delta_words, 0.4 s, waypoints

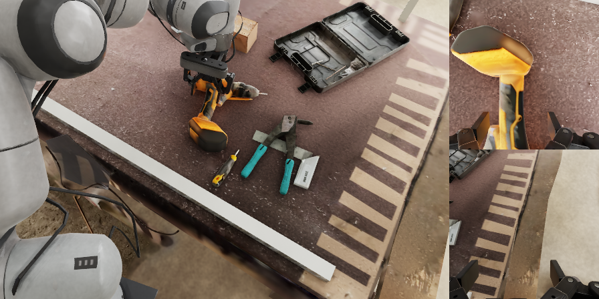R 552 459 190, 17 87 46, 94 -1 -33, 88. L 0 779 639, -11 97 -23, -95 -4 30, 75. Camera 854, 6 86 51, 100 -7 0

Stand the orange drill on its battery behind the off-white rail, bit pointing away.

L right 7 down 49 near 6 tipnear 6 ccw 1 tipright 1 close 1
